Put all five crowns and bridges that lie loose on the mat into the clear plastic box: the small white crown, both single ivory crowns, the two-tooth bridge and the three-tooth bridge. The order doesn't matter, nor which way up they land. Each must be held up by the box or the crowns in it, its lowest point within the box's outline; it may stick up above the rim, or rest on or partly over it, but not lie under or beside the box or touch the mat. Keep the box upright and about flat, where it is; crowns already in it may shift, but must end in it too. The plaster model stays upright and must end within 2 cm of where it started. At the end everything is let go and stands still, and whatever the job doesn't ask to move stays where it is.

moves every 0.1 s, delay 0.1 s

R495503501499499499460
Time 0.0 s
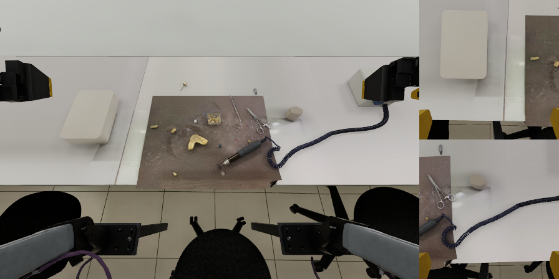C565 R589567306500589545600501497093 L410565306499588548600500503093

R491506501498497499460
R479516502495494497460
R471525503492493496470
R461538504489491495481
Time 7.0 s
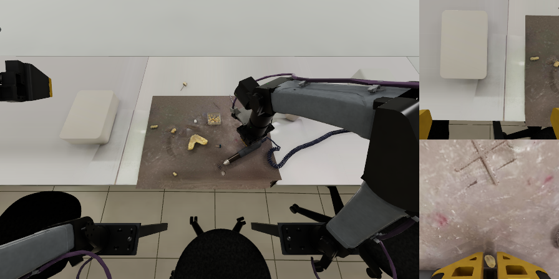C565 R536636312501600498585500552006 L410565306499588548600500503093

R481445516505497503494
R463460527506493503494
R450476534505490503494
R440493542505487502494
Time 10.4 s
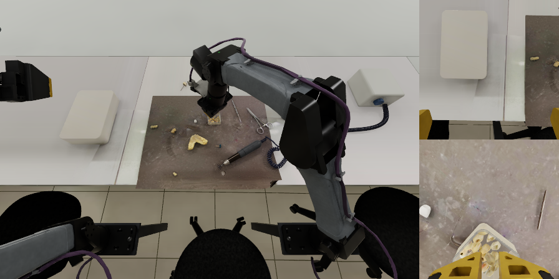C565 R503632339492599511572498569023 L410565306499588548600500503093

R500479501
R496462495
R494450487499499500500
R489456467497497497500
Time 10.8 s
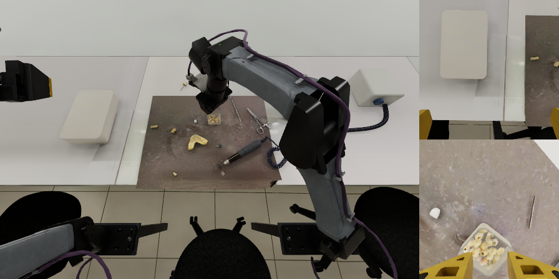C565 R500623340489598515571497570024 L410565306499588548600500503093

R485465452495496496500
R480488436493495494500
R476495430495495495500
R474502427496496496500
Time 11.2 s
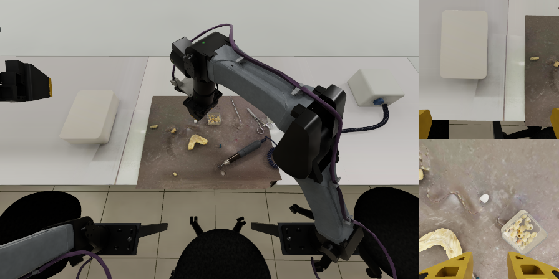C565 R491622322494600506564499577024 L410565306499588548600500503093

R469504431499497499500
R465506438501498501500
R464507442502498502500
R467505450502499503500
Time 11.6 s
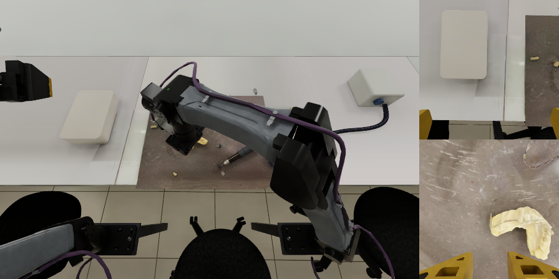C565 R480630297499600501555500584024 L410565306499588548600500503093

R471505455501500503500
R480503469501502502500
R487504479500503501500
R495503491500505500500
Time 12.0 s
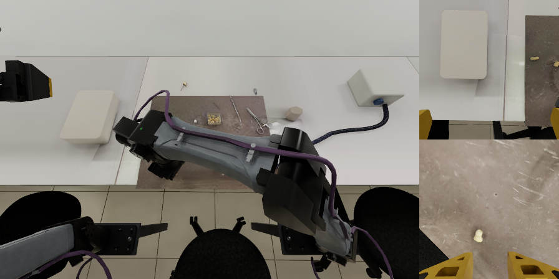C565 R471632284497600502550500586024 L410565306499588548600500503093

R499503498499505500500
R502503501499505499500
R502503501499504499500
R502503501500503499500
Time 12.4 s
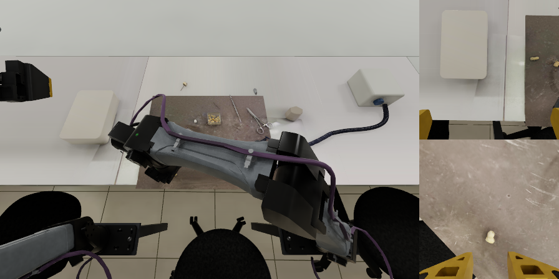C565 R470632283496600502552500586024 L410565306499588548600500503093

R502503501500503499500
R502503501
R502503501
R502502501
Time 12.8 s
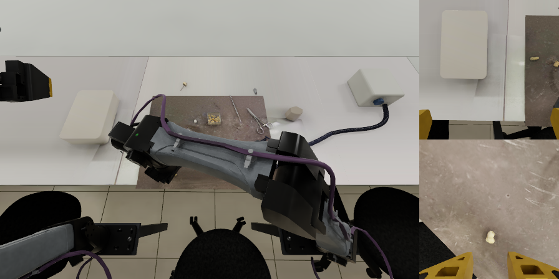C565 R470632283497600502554500584024 L410565306499588548600500503093

R502501501
hold
hold
R502505499
R502510499
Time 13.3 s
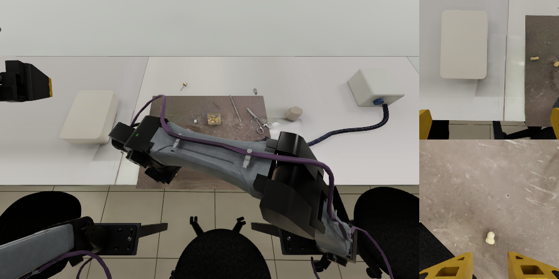C565 R470632283497600502554500584024 L410565306499588548600500503093

R502513499
R500512501
R498511502
R498510502
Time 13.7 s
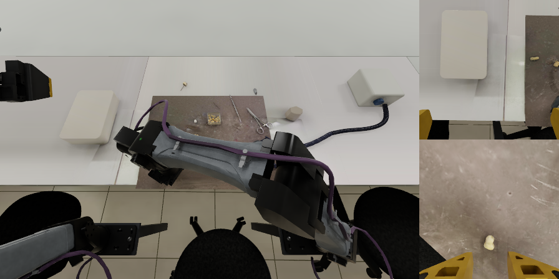C565 R472637282498600501554500584024 L410565306499588548600500503093

R498508501
R498507501
R498505501
R499503501
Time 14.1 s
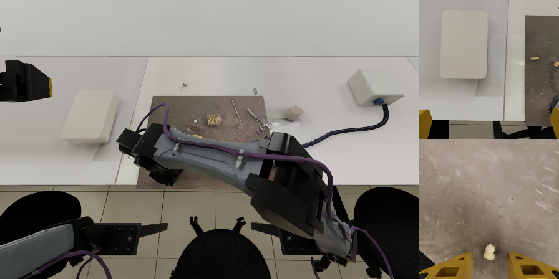C565 R471639283497600501554500584024 L410565306499588548600500503093

R500502501
hold
hold
hold
R500501500500500500476
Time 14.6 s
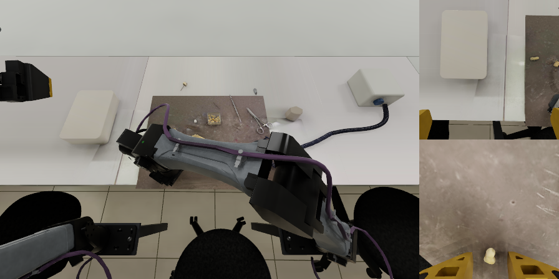C565 R471639283497600501554500584024 L410565306499588548600500503093

R500500500500500500476
R500500500500500500492
R500500500500500500493
R500500500500500500493
R500500500500500500493
R500488500
R500475500
R501452502
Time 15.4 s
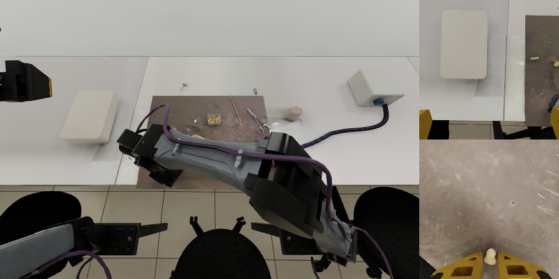C565 R471639283497600501554500584007 L410565306499588548600500503093

R502430504
R510429515
R523438524500500499493
R540465540500500497493
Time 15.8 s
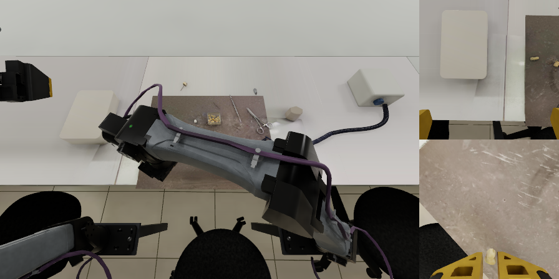C565 R469622287493600503555501584007 L410565306499588548600500503093

R547482552500499497493
R549491561502498499493
R547494565503496501493
R542497567505495503493
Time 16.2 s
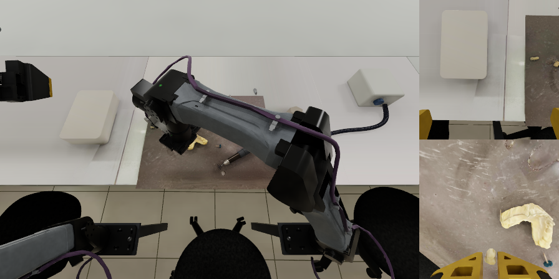C565 R485624306499600501560500580007 L410565306499588548600500503093

R536498570507494505493
R531504565507493505493
R527511559506493504493
R518515546505493503493
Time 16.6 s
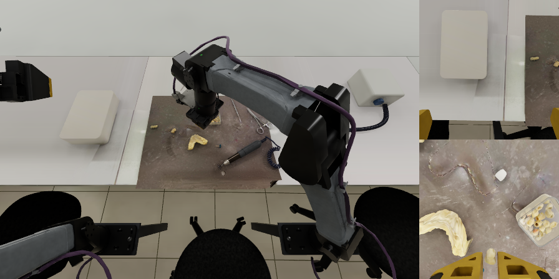C565 R499627327496600505560499580007 L410565306499588548600500503093

R509513535505493503493
R500505522505494503493
R494501514505494503493
R492498509504495503493
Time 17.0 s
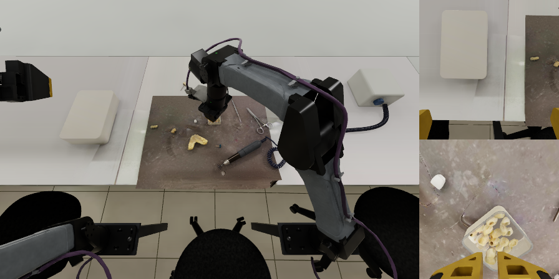C565 R503633334496600506559498581007 L410565306499588548600500503093

R494499506503496502493
R495499504502497502493
R496498503502497501493
R497498502501497501493
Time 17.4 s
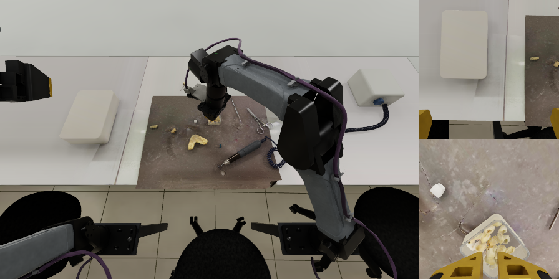C565 R503633336495600507558497581007 L410565306499588548600500503093

R498498502501497501493
R498498502501497501493
R498499501
R498499501
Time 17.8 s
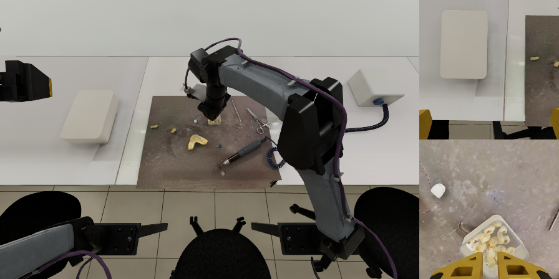C565 R502633336494600508557497582007 L410565306499588548600500503093

R498499500
R499499500
hold
R499498500500500500523 L504502501499500500460
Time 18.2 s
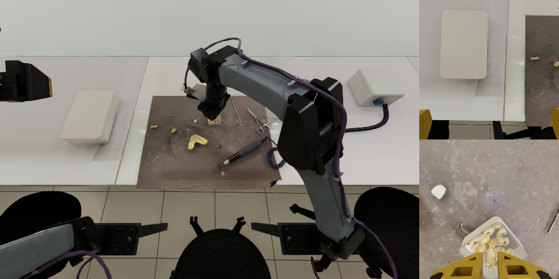C565 R502633336494600508556497583007 L410565306499588548600500503093

R500497500500500500523 L508503503499500500460
R500489500500500500517 L518509507497499500460
R499481501 L526514510495499499471
R501460500 L535523515492497499481
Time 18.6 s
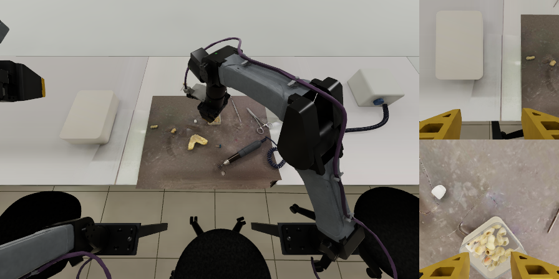C565 R502631336494599509556496583029 L416566307501589546600499499031

R504444498500502500500 L538529519491495500495
R519431490499506499500 L545536522490494500500
R534426482497511497500 L548540523490493500500
R555428471496518496500 L553545526490492500500
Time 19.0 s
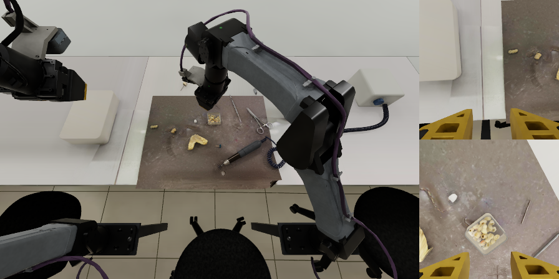C565 R501615337491599512557495582029 L432576312503594535600498496026

R569419468499525498500 L556548527490492500500
R584424465502531499500 L558552528490492501500
R591433465505535501500 L559554528490492501500
R594458464506537501500 L559553529491492500500
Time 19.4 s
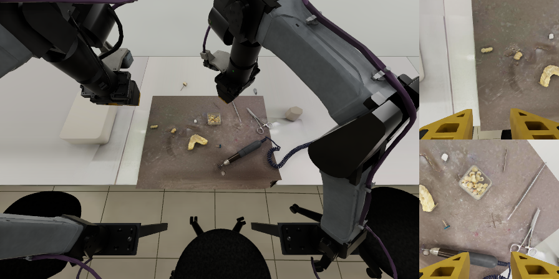C565 R523595328495599512575496566029 L453594319502598519600498497026

R593477468508539502500 L560549530493492499500
R589487473510539503500 L557545529494493499500
R586488477513539504500 L556545526494494498500
R580486481515537505500 L549543520494495498500
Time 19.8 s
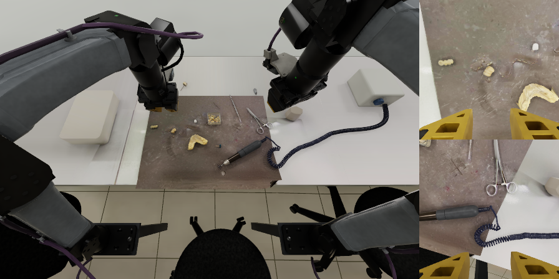C565 R554593315500599513594496533029 L471612328500599511600500500026

R576486481515534504500 L544541515493496498500
R566487483513529504500 L535535510494496498500
R557489485512525504500 L528532507494497498500
R539491489510518504500 L516526501495497499500
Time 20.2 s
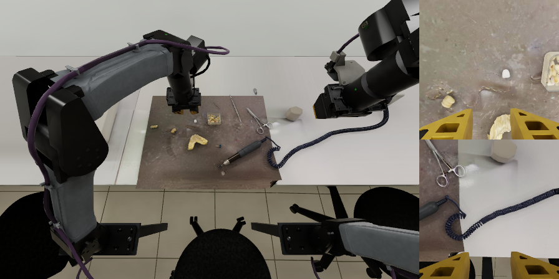C565 R579591308504597522600496499029 L483625333501600506600499502026

R526492492508513503500 L510522500497498499500
R510491497507506503500 L506515498498498499500
R502491499506503503500 L504513496
R499492499506501503500 L502513493496499501500
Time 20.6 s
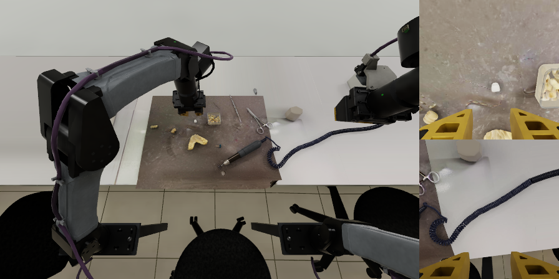C565 R586591307505597524599497489029 L485628335503600507600497504026

R498492498505501502500 L501512492496499501500
R498491498505501502500 L501510492496499501500
R498491498505501502500 L501510492495499501500
R499492499505501501500 L501509492495499501500
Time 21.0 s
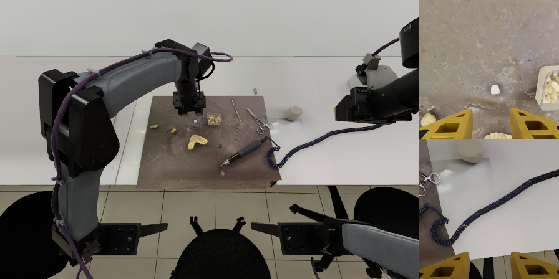C565 R585590306504596526599499488029 L485629335503600507600497504026

R499495499503501501500 L501509492495499501500
L501508493496500501500
L500506494497500501500
L500503496
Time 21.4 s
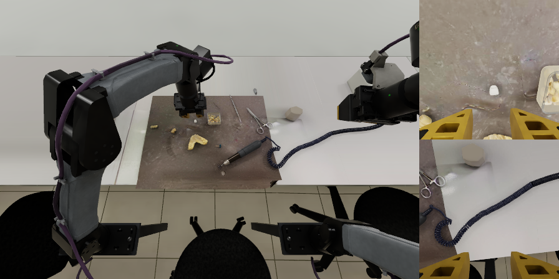C565 R585588306504596529599500489029 L486631334503600505600497504026

L498501496
L498501497
L498501497
L498501498
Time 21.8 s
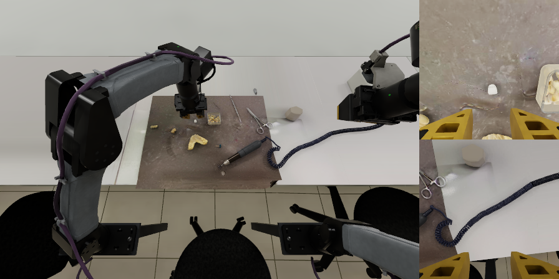C565 R585588306504596529599500488029 L486631334503600504600497504026

L498501498
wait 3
L501506500
L502511501
L503515502
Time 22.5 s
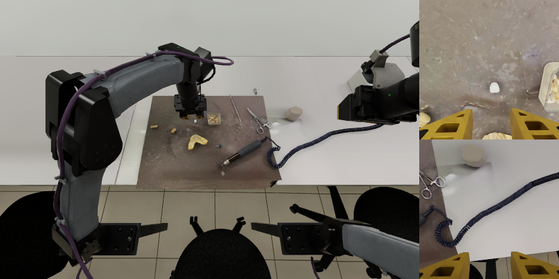C565 R585588306504596529599500488029 L485632333502600502600498504026

L505517504
L506515506
L506512508503500498500
L506509508504500498500
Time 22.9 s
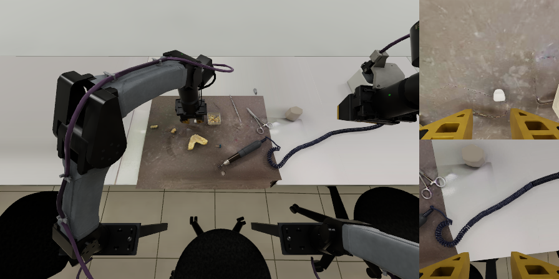C565 R585588306504596529599500488029 L485637332500600500600500504026

L505507508504500498500
L505505508504500498500
L505503508504500498500
L505501508504500498500
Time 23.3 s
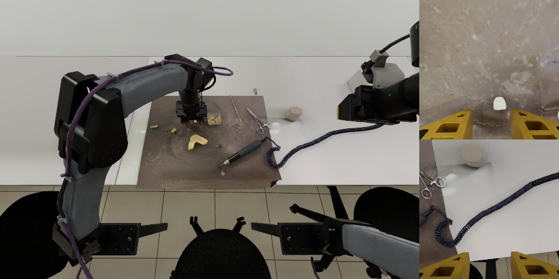C565 R585588306504596529599500488029 L485639332500600500600500504026

L505501507503500498500
L504500507503500498500
L504500507503500499500
L504500506503500499500
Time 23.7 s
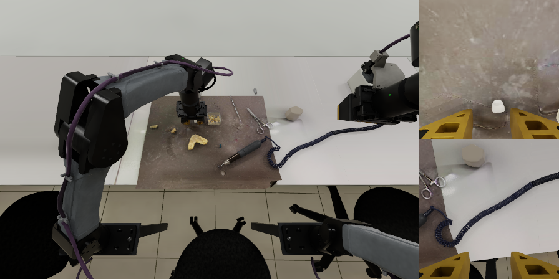C565 R585588306504596529599500488029 L486639333501600501600499504026

L503500504
L502499504
L501499503
L501499502
L501499501
L501499501
L501499501
L501499501
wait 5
L501499501500500499474
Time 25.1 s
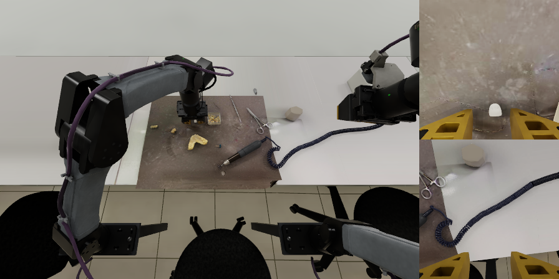C565 R585589306504596529599500488029 L486639333501600502600499504026

L501499501500500499474
L500499500500500500491
L497500498499500501493
L497500498498500501493
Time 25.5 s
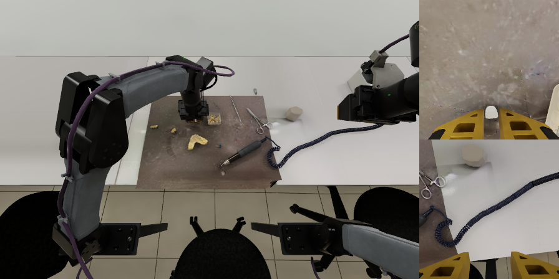C565 R585589306504596529599500488029 L487639334503600504600497504008

L497500498498500501493
L497491498
L497482498
L497467498
L497456498
L509457499501510500493
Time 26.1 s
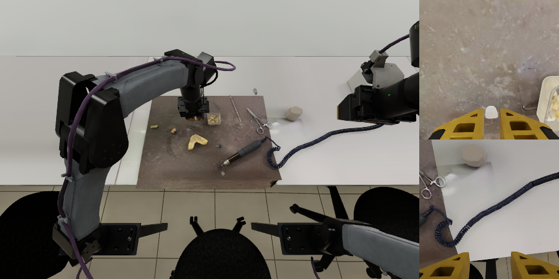C565 R585589306504596529599500488029 L488632335503600505600497504008

L521463500504520499493
L539482501507538499493
L551501502510552501493
L541516501509555504493
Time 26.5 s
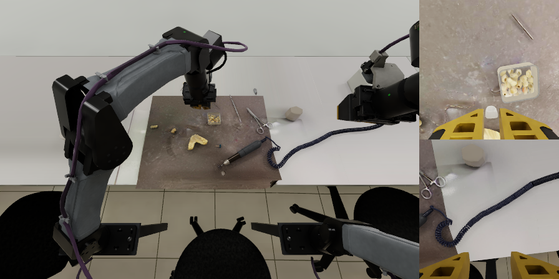C565 R585589306504596529599500488029 L499622338510599512597493478008

L526520502508552505493
L511515506507537503493
L505512509506523501493
L501514508504513500493
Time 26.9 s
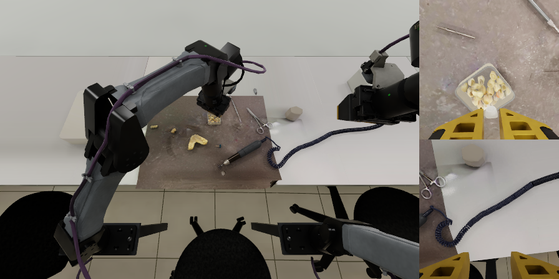C565 R585589306504596529599500488029 L506628336510599512581499441008

L500514507503508500493
L500510507503505499493
L500507507503504499493
L500504506503503499493
